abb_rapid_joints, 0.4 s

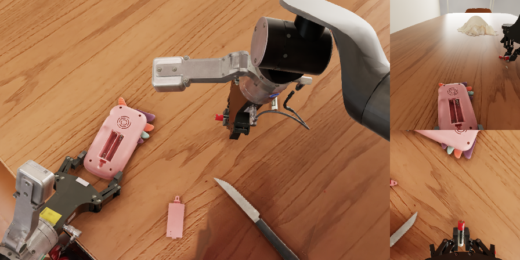R joints 80 9 -102 -65 30 38 50, 473 47 70, 5 24 -97, 98 15 9, 10. L joints 36 11 -10 -107 -7 3 -24, 362 243 19, 88 -30 -38, -33 -95 0, 63. Camera 109 32 844, 39 8 -92, 19 -98 0
T_ROB_R: MoveAbsJ [80.5,9.3,-101.6,-65.0,29.5,38.4,50.5], vmax, fine, tool0;
T_ROB_R: g_MoveTo 9.5;
T_ROB_L: MoveAbsJ [35.8,11.2,-10.1,-106.6,-6.7,3.0,-23.9], vmax, fine, tool0;
T_ROB_L: g_MoveTo 63.4;

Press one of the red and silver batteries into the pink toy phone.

T_ROB_R: MoveAbsJ [63.8,6.5,-76.3,-67.0,49.5,67.7,18.0], vmax, fine, tool0;
T_ROB_R: g_MoveTo 0.0;
T_ROB_L: g_MoveTo 53.1;
